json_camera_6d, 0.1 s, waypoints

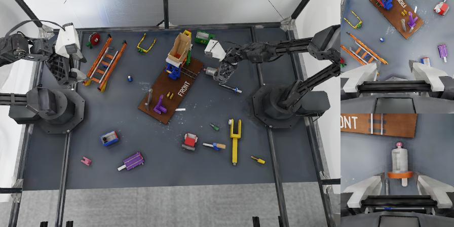R 219 -184 1025, -25 17 95, 42 -87 26, 62. L -283 -143 752, 49 13 86, 27 92 -30, 62. Camera 968, -1 -30 -95
{"right": {"position": [0.219, -0.184, 1.025], "rotation": [-0.873, -0.466, -0.144, 0.419, -0.868, 0.265], "gripper": 0.062}, "left": {"position": [-0.283, -0.143, 0.752], "rotation": [0.826, -0.379, -0.416, 0.270, 0.916, -0.297], "gripper": 0.062}}

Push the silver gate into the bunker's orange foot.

{"right": {"position": [0.217, -0.184, 1.035], "rotation": [-0.872, -0.467, -0.150, 0.421, -0.870, 0.257], "gripper": 0.062}, "left": {"position": [-0.284, -0.144, 0.752], "rotation": [0.822, -0.383, -0.421, 0.275, 0.915, -0.295], "gripper": 0.062}}
